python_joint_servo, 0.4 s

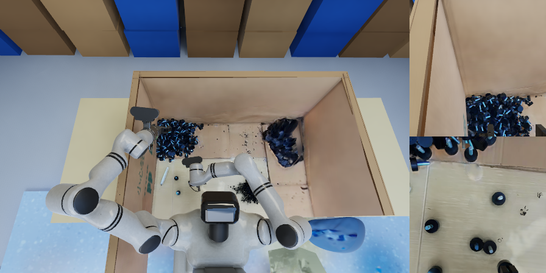R joints 99 118 -155 -63 -93 -66 264, 220 71 65, 1 0 -100, 13 -99 1, 5. L joints -131 -26 37 -109 56 -29 -35, 431 235 378, 56 -7 -82, -12 -99 0, 62. Camera 40 57 1237, 37 -2 -93, -1 -100 2
right.servo_j([1.730, 2.059, -2.710, -1.092, -1.628, -1.157, 4.601])
right.gripper.move(0.005)
left.servo_j([-2.287, -0.458, 0.649, -1.897, 0.981, -0.514, -0.617])
left.gripper.move(0.062)

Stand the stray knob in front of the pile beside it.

right.servo_j([1.713, 2.046, -2.713, -1.074, -1.620, -1.157, 4.569])
right.gripper.move(0.000)
